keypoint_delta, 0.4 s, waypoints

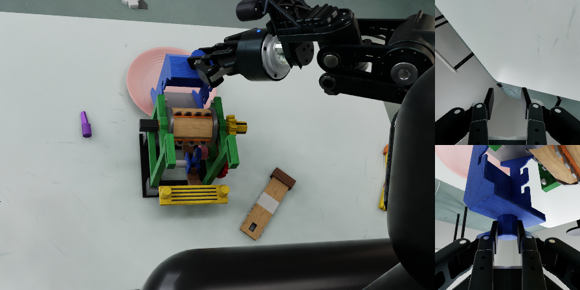R 139 615 493, -53 75 41, -62 -1 -78, 25. L -261 699 269, -29 64 72, -40 60 -69, 41. Camera 857, 23 85 47, 96 -27 0

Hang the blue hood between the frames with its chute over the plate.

R501500491489499486512499516 L500500500498502497502497504
